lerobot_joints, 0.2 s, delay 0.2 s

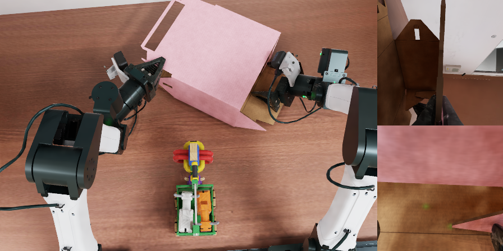R joints -12 124 64 5 -56 -50, 457 -199 45, 47 74 -48, 84 -54 0, 96. L joints -10 126 49 76 31 -90, 482 73 128, 75 -66 -2, 2 -1 100, 2. Camera 38 20 909, 33 -1 -94, -7 -100 -1
{"right_j1.pos": -12.3, "right_j2.pos": 124.1, "right_j3.pos": 64.2, "right_j4.pos": 4.6, "right_j5.pos": -55.6, "right_j6.pos": -50.5, "right_grip.pos": 100, "left_j1.pos": -10.2, "left_j2.pos": 126.2, "left_j3.pos": 48.9, "left_j4.pos": 76.3, "left_j5.pos": 31.4, "left_j6.pos": -89.6, "left_grip.pos": 3}

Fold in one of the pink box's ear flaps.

{"right_j1.pos": -16.8, "right_j2.pos": 112.3, "right_j3.pos": 56.2, "right_j4.pos": -5.0, "right_j5.pos": -59.6, "right_j6.pos": -56.3, "right_grip.pos": 100, "left_j1.pos": -10.7, "left_j2.pos": 126.0, "left_j3.pos": 48.7, "left_j4.pos": 75.9, "left_j5.pos": 31.3, "left_j6.pos": -89.7, "left_grip.pos": 0}
